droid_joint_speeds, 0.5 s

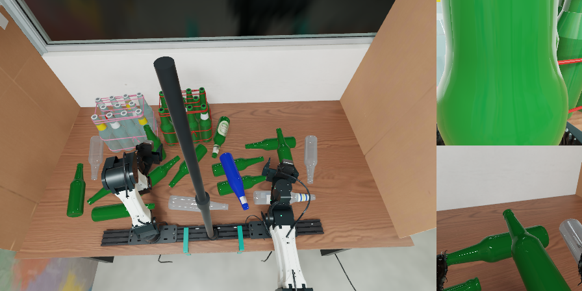R joints -1 2 0 -2 14 1, 235 -299 190, 96 -28 -5, -28 -96 1, 92. L joints 13 109 20 81 27 3, 400 270 119, 97 -23 -11, -23 -97 -1, 64. Camera -200 -23 1008, 55 -1 -84, -4 -100 -1

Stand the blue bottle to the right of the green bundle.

[0.00, 0.00, 0.00, 0.00, 0.00, 0.00, 0.00, 0.00, -0.02, 0.01, -0.05, 0.01, 0.01, 0.02]
